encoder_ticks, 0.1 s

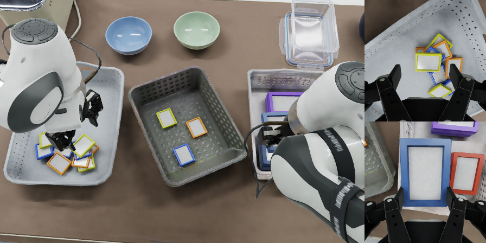R joints 4 -26 26 -154 15 141 10, 381 -194 116, 21 7 -98, 15 -99 -3, 66. L joints -28 -20 3 -149 2 127 98, 376 268 93, -3 2 -100, -86 51 4, 75. Camera 11 -2 858, 48 4 -88, 8 -100 -1
2089,1751,2340,299,2220,3655,2167,66,1732,1824,2082,357,2068,3492,3161,75

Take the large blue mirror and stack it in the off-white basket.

2073,1764,2362,264,2234,3712,2219,51,1739,1821,2093,321,2086,3542,3199,76
